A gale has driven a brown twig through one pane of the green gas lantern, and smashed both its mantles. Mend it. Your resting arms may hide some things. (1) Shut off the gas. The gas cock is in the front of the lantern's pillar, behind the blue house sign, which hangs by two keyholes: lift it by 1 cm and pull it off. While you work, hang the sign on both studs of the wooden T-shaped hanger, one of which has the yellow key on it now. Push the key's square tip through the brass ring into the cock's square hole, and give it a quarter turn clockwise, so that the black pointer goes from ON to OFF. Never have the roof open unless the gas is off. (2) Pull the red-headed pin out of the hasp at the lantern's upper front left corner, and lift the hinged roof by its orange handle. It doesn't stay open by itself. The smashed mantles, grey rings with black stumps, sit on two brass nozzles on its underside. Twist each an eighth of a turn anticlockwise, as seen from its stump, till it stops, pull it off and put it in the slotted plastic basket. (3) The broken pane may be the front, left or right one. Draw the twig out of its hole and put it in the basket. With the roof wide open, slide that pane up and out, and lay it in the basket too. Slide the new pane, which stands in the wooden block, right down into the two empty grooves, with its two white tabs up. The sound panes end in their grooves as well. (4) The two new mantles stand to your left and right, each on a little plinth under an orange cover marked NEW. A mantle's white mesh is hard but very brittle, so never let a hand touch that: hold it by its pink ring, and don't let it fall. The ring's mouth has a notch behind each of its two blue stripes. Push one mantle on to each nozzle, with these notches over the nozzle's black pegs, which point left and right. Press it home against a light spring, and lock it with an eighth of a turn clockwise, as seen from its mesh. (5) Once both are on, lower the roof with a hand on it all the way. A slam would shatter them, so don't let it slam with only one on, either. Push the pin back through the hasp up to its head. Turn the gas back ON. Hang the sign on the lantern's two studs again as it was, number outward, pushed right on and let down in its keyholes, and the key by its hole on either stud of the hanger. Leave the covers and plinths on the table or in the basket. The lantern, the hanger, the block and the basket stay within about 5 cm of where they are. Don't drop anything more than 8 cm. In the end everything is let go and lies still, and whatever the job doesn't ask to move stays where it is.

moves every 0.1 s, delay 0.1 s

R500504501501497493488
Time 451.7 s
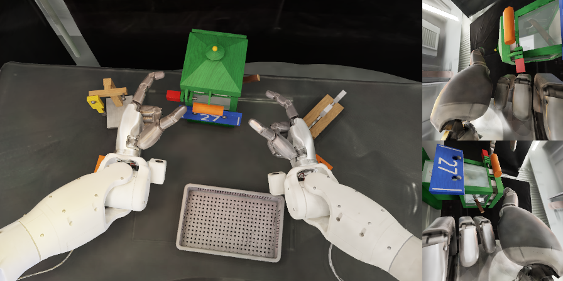C572 R529700327413490549462449422095e605661232 L486684332586484548458533585094e407651239

R499508501502493486488
R500508502502492483484
R500508502502493483489
R500507502503493484484
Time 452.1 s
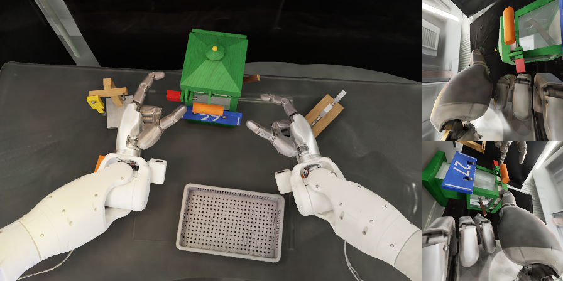C572 R529703327409507540460459418074e606657234 L486684332586484548458533585094e407651239

R499508501502493484490
R499508501502492483485
R499508502502492483489
R499508502502493484484e498492506
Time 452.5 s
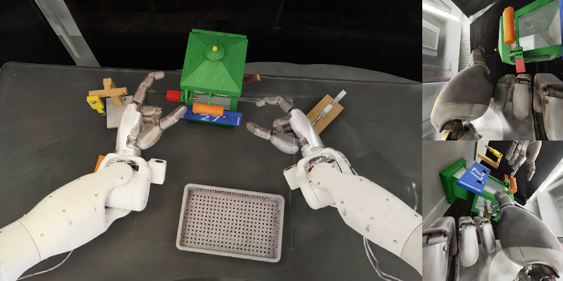C572 R530707328409529531461472412051e606652237 L486684332586484548458533585094e407651239

R499508501502493484490e498493505
R499504501501496491500
R499503501502496492496
R499507501502494489500
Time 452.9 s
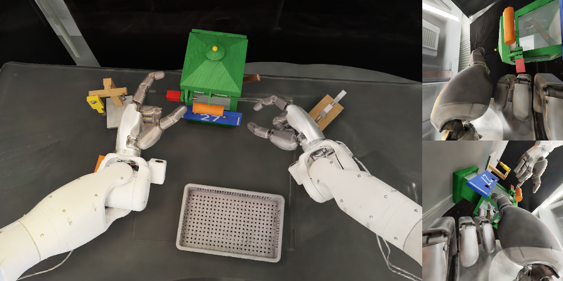C572 R530710328414545525464482408035e605649239 L486684332586484548458533585094e407651239

R499505501501495489500
R499504501501496490500
R499504501501496491500
R499504501501496492500
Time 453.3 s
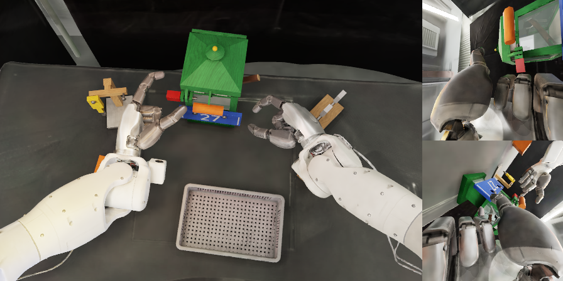C572 R530712329420557520469489406032e604646241 L486684332586484548458533585094e407651239

R499504500501496493500
R499504500501497493500
R499503501501497493500
R499502501501497494500
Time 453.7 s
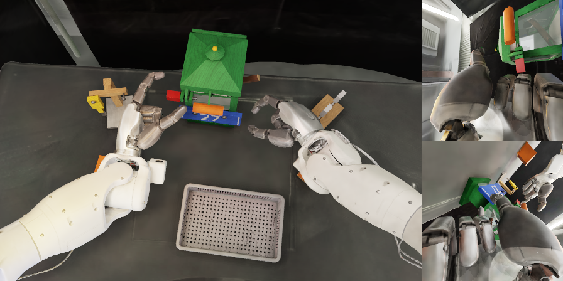C572 R530714329426565517473494404032e603644243 L486684332586484548458533585094e407651239

R499503500501497494500
R499504500501497494500
R499502500500498496500
R500502500500498495500
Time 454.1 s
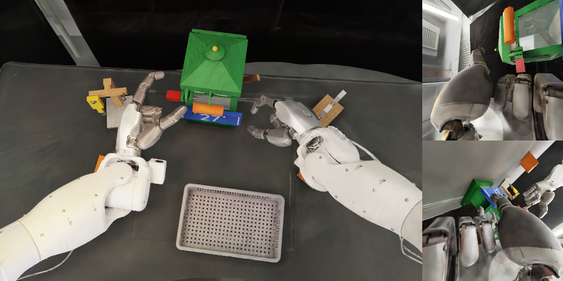C572 R530715329431571515476498403032e601642244 L486684332586484548458533585094e407651239

R500503501501497494500
R499503501501497494500
R499503500501497494500
R499503500501497494500
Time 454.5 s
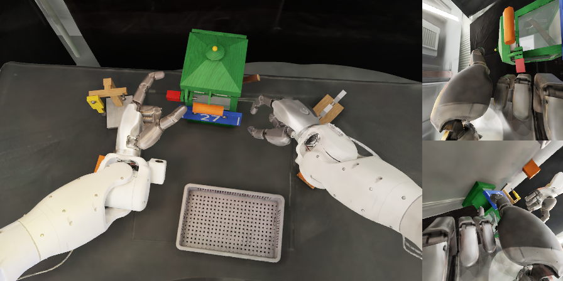C572 R530716330437576514480501402032e600641246 L486684332586484548458533585094e407651239

R499502500500498495500
hold
hold
hold
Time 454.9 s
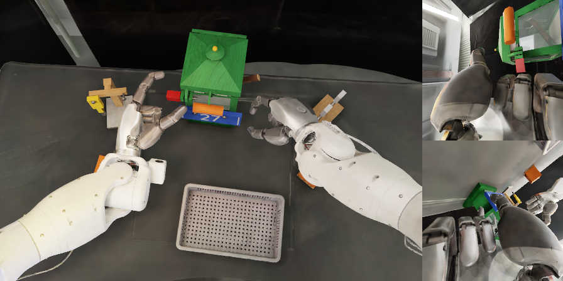C572 R530717330441580513482502402032e599640247 L486684332586484548458533585094e407651239

hold
R496505501
R493509502
R492510502
R493508502
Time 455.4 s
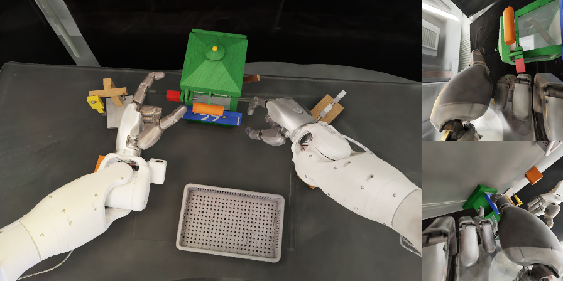C572 R529719330441580512482502402032e597641248 L486684332586484548458533585094e407651239

R493507502
R493505502
R492503502
R493502502
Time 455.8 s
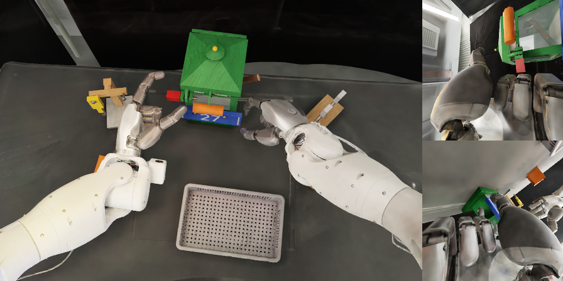C572 R526722331441580512482502402032e595643249 L486684332586484548458533585094e407651239

R494502501
R496501500
R496501501
R496501501
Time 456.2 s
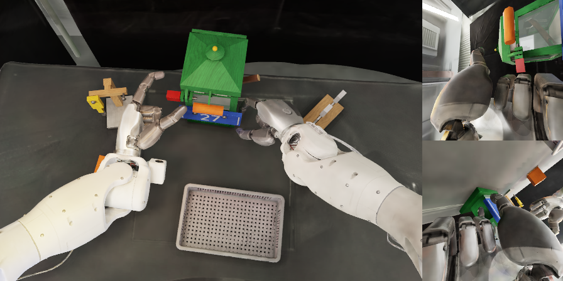C572 R524723331441580512482502402032e593644250 L486684332586484548458533585094e407651239

R495501501
R496501501
R496501501
R497501501
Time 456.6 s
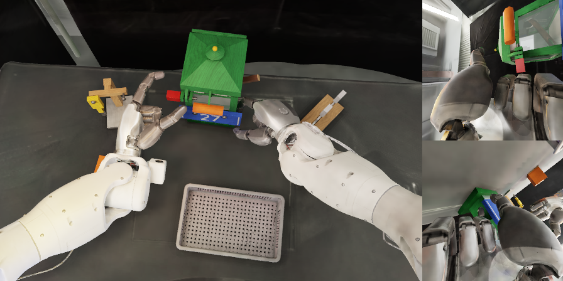C572 R522723331441580512482502402032e591645250 L486684332586484548458533585094e407651239

R496501501
R498501501
R499500500500500500469
R500499500500500500469
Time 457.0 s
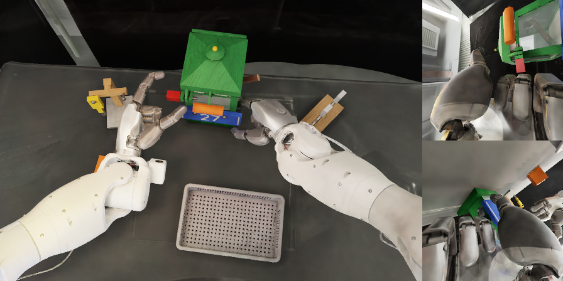C572 R521724332441580512482502402020e591645250 L486684332586484548458533585094e407651239

R500499500500500500494
R500500500500500500494
R500500500500500500494
R500498500
R500495500
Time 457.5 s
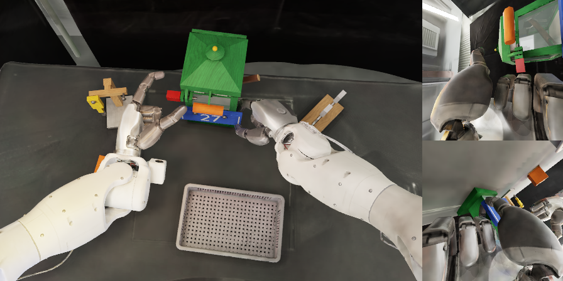C572 R521724332441580512482502402008e591645250 L486684332586484548458533585094e407651239

R500493500
R500493500
R500496500
hold
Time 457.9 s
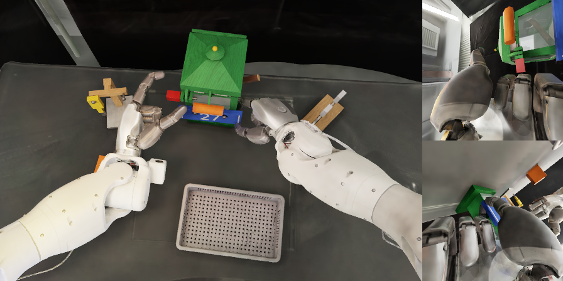C572 R521721332441580512482502402008e592644250 L486684332586484548458533585094e407651239

hold
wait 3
R500501501502502501495
R500503501504503501495
R500503499
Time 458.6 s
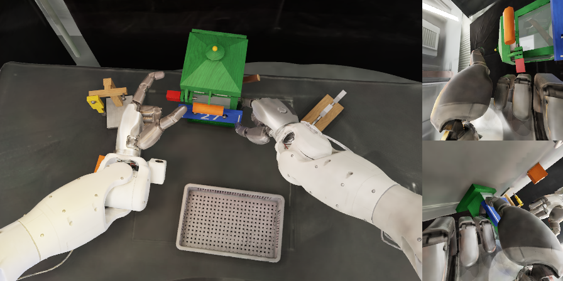C572 R521721332441579515480504402008e592644250 L486684332586484548458533585094e407651239

hold
hold
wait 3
R500500499
R499500497
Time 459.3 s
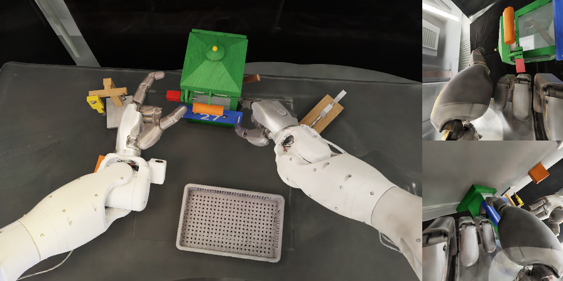C572 R521722332441579516480505402008e592644250 L486684332586484548458533585094e407651239

R499500497
R500500497
R500499497
R499499497
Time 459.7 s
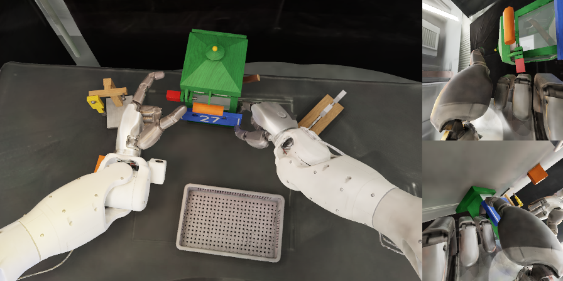C572 R521722330441579516480505402008e592644250 L486684332586484548458533585094e407651239

hold
hold
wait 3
R500500497
R500500495
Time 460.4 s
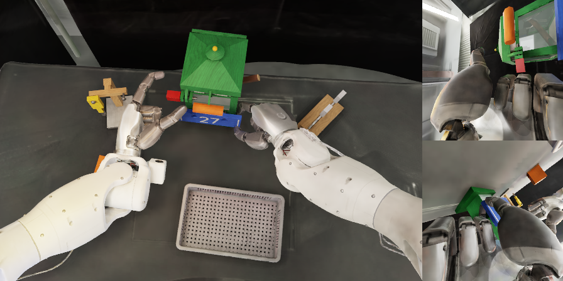C572 R520722329441579516480505402008e593644250 L486684332586484548458533585094e407651239

R500500495
R499500496
R499500496
R499500496
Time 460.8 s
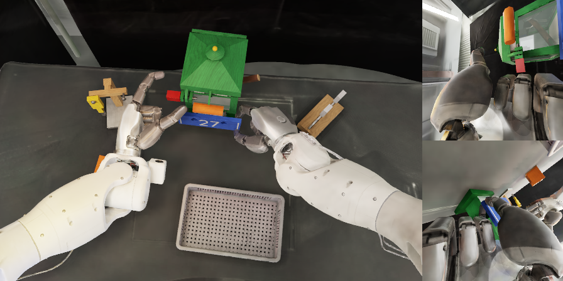C572 R520722327441579516480505402008e594643249 L486684332586484548458533585094e407651239

R500500496
R500500497
R500500498
R499496497
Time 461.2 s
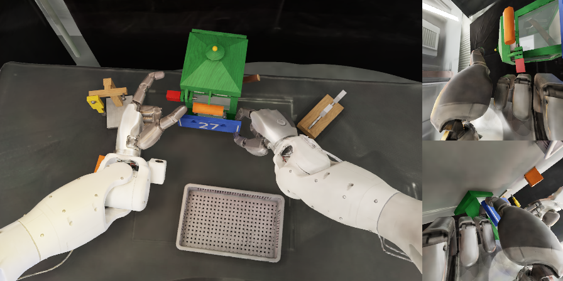C572 R520722326441579516480505402008e595643249 L486684332586484548458533585094e407651239

R499491495
R500493497
hold
hold
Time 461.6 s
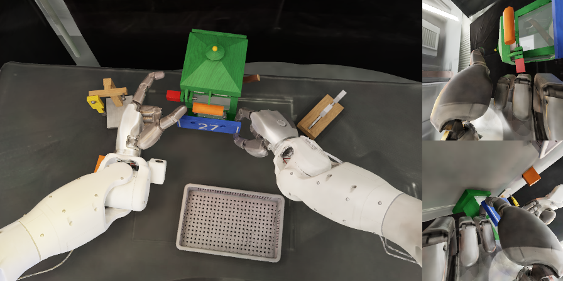C572 R520719325441579516480505402008e596641248 L486684332586484548458533585094e407651239

hold
R504494498500499498495e504493499
R514477491500496493495e516476494
R525460484501494487495e528460485
R532451479502493485495e532455477
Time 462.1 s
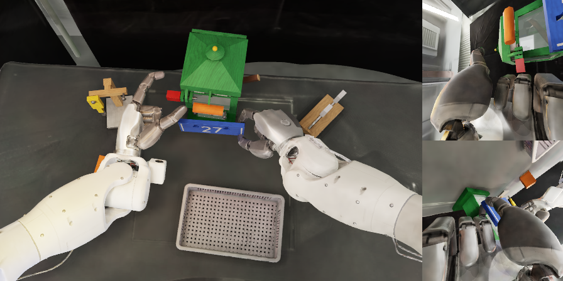C572 R524713321446583514484506401008e600635246 L486684332586484548458533585094e407651239

R529456476502494487495e529461474
R519470483502497492495e519476480
R507488493501499497495e507491491
R502498499
